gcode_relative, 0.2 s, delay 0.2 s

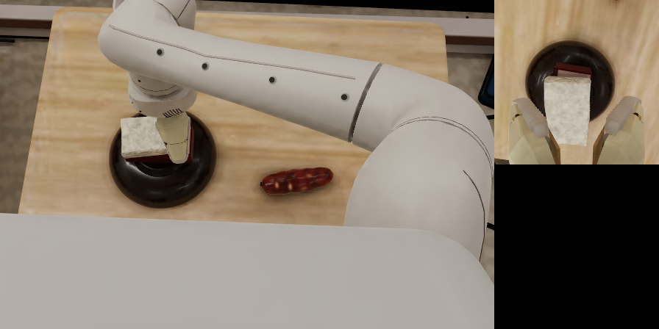R 534 93 170, 0 0 -100, -98 -18 0, 97. Camera 146 -39 1074, 34 1 -94, 3 -100 0

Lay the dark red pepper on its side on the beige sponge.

G91 G1 X-10.2 Y-58.5 Z-9.5 A0.0 B0.0 C0.1 S83.7
